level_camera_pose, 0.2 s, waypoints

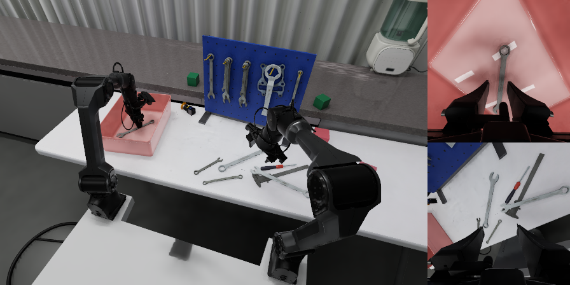R 156 603 546, -5 95 32, 66 27 -70, 65. L -347 731 841, 1 100 2, 59 1 -81, 37. Camera 765, 0 72 70, 100 0 0
R539651387495595532566527430065 L413683460501600502559501419037

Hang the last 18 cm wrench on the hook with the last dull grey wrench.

R521662385496600508538509408070 L414687458501600499559499419035
